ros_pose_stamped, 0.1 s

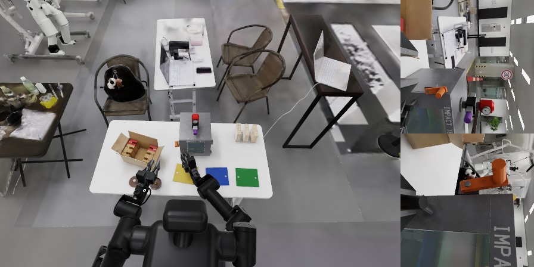R 570 74 92, 85 48 -21, 49 -87 0, 17. L 438 222 227, 97 -23 -10, -24 -97 0, 29. Camera -106 -48 1380, 56 2 -83, 6 -100 2
right_pose: {position: {x: 0.5700, y: 0.0744, z: 0.0923}, orientation: {x: -0.752, y: -0.196, z: -0.609, w: 0.159}}
right_gripper: {position: 0.0174}
left_pose: {position: {x: 0.4377, y: 0.2217, z: 0.2268}, orientation: {x: 0.738, y: -0.089, z: 0.665, w: 0.078}}
left_gripper: {position: 0.0289}

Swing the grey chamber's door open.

right_pose: {position: {x: 0.5679, y: 0.0747, z: 0.0915}, orientation: {x: -0.752, y: -0.196, z: -0.609, w: 0.159}}
right_gripper: {position: 0.0109}
left_pose: {position: {x: 0.4377, y: 0.2219, z: 0.2268}, orientation: {x: 0.737, y: -0.089, z: 0.665, w: 0.078}}
left_gripper: {position: 0.0281}
